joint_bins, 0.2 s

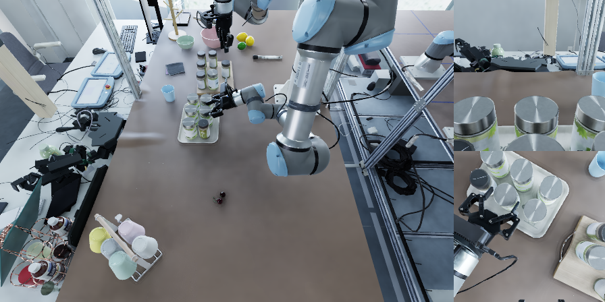R joints 35 -16 96 -131 114 33, 423 58 379, 0 0 -100, 50 -87 0, 36. L joints -17 -110 -95 -125 -38 -73, 522 211 117, 91 1 -42, 1 -100 0, 79. Camera 363 1110 1018, 3 -57 -82, -100 -4 -1

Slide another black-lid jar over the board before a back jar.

128 128 129 127 128 131 103 128 128 126 130 128 128 229
